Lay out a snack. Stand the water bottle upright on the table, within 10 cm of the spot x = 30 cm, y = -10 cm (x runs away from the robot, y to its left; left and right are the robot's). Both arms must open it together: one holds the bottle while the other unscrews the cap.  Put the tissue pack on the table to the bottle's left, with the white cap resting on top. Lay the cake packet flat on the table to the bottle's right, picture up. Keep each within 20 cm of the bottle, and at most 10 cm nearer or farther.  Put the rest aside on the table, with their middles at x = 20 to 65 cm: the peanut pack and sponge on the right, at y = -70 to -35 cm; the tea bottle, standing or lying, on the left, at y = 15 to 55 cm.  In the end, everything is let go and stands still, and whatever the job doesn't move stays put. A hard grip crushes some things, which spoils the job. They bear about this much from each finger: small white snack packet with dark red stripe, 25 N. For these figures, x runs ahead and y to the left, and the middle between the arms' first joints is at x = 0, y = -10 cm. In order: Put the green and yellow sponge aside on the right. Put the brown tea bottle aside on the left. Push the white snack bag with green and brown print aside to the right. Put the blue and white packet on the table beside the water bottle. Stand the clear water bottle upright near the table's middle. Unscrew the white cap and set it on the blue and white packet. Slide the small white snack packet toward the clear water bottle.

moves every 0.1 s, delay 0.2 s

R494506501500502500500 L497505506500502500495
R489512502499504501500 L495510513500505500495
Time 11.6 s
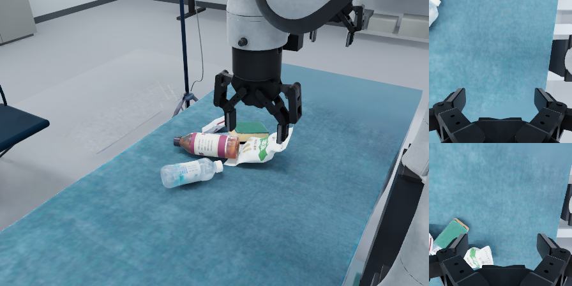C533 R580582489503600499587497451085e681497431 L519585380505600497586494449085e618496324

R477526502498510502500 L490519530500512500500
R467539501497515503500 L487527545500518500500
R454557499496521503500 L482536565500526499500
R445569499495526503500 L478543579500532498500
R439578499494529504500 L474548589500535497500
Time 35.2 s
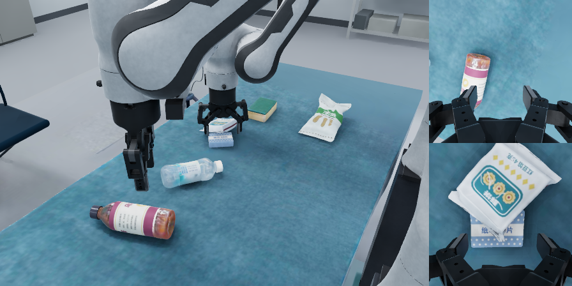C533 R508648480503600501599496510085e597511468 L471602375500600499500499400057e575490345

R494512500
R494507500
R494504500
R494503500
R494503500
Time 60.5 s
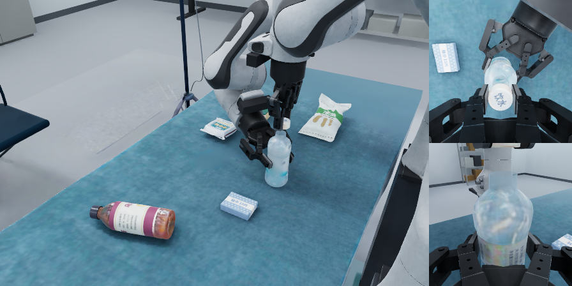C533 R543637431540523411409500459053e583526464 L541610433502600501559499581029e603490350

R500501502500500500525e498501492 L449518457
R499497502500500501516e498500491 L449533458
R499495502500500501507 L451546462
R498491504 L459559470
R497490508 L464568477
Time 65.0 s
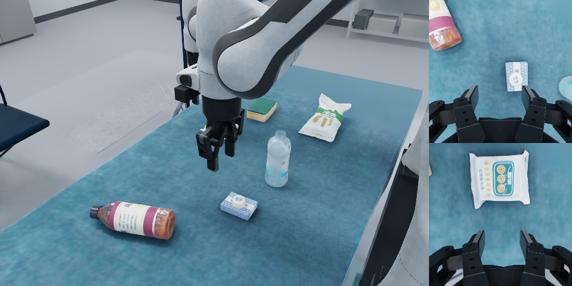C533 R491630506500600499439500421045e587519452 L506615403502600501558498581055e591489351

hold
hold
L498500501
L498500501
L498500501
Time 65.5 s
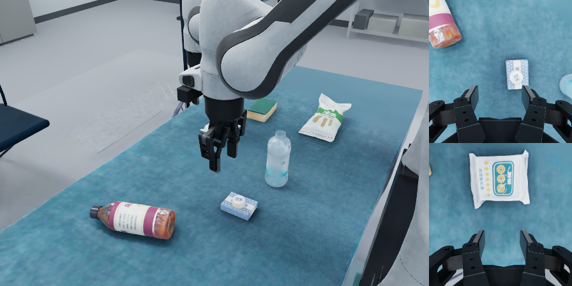C533 R491630506500600499439499421045e587520452 L507615403501600500558499581055e592489351

L498500501
L498500502
L498500502
L498500502
L498500502
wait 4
R497504502
R496509502500499501500
R497524502500497501500
R499537501500496500500
R501544501499496500500
R501546500499497500500
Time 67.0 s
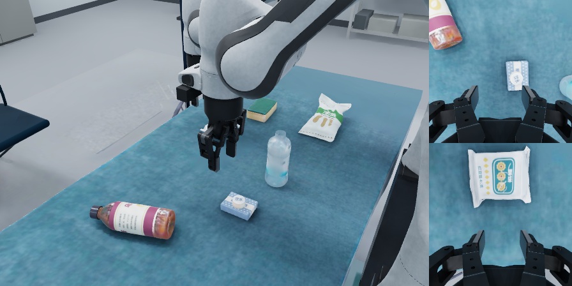C533 R491634506500600500439500421045e585521453 L506615403501600500558499581055e592489351

R500537499
R499527498
R504514494498499502500
R509506490498499502500
R515500485498496502500
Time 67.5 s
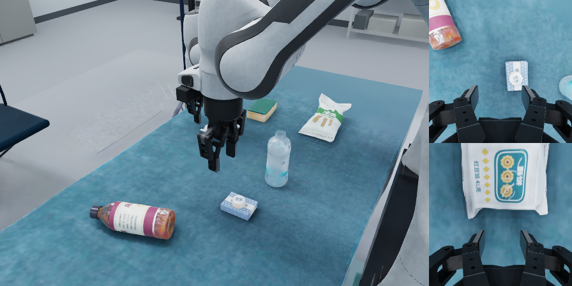C533 R492649507502600501441502420045e581527453 L506615403501600501558499581055e591489351

R522498480498494502500
R533495470497491502500
R544493462497489502500
R555491457497492501500
R563490456497495501500
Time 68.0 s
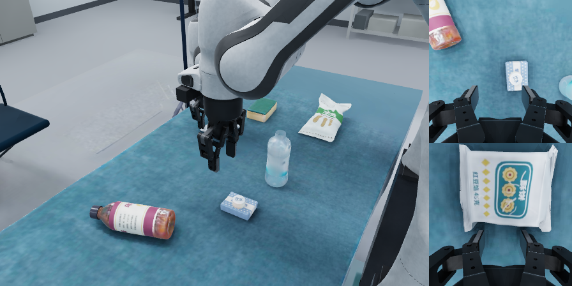C533 R496652504501600502445502416045e582526452 L506615403501600501558499581055e591489351

R569489456497497501500
R572489458497498501500
R574489460498498501500
R574489461
R570490464
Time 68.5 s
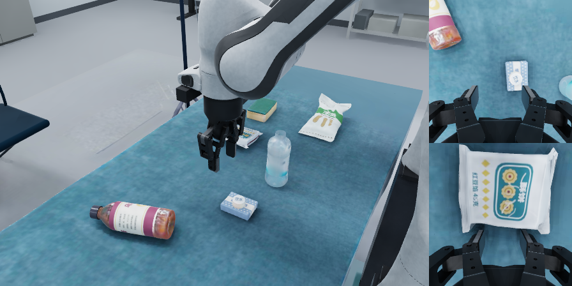C533 R513652490500600501449501414045e591514447 L506615403501600501558499581055e591489351

R567490466
R554493473
R544495480
R532498487
R525500492
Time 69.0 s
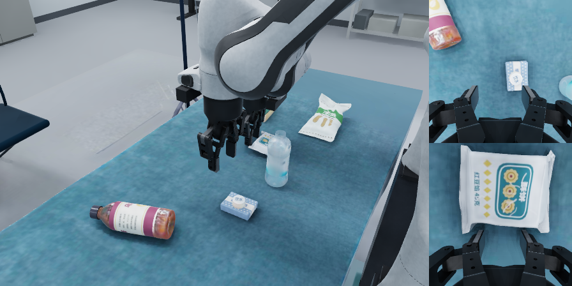C533 R531651479500600500451500413045e602505444 L506615403501600501558499581055e591489351

R517495496
R511490497
R504474500
R499460502
R498440502
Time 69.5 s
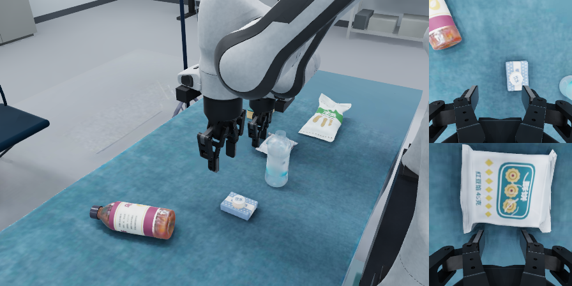C533 R535651478499600501451500413045e605503445 L506615403501600500558499581055e591489351

R499426499496502499500
R501425497496502499500
R505430494495502499500
R507449493495501498500
R507465492496501497500
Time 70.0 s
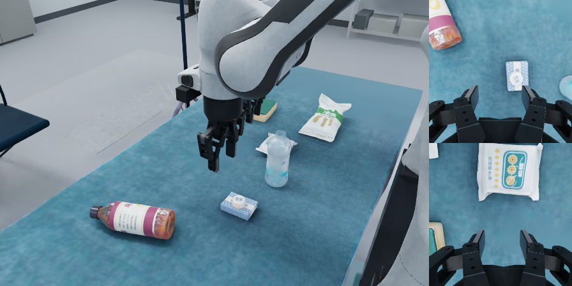C533 R530630482498600503451501413045e617496448 L506615403501600500558499581055e591489351

R508483492497501497500
R509495493498500497500
R511501493498500496500
R512503493498500496500
R511503494498500496500
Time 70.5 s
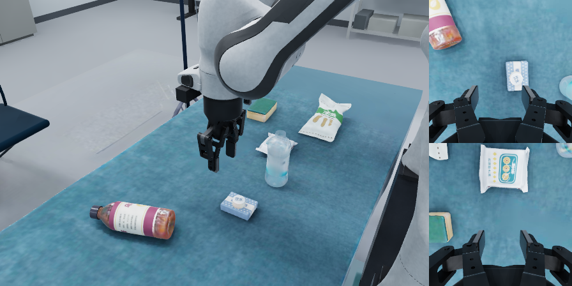C533 R528618482496600501450499413045e626492452 L506615403501600500558499581055e591489351

R510502494498500497500
R508502495
R506501496
R505501497
R504500498
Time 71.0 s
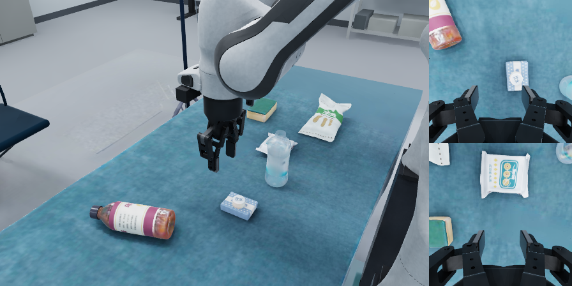C533 R530619481499600500451500413045e626492452 L506615403501600500558499581055e591489351

R503500498
R502499498
R501499498
hold
hold
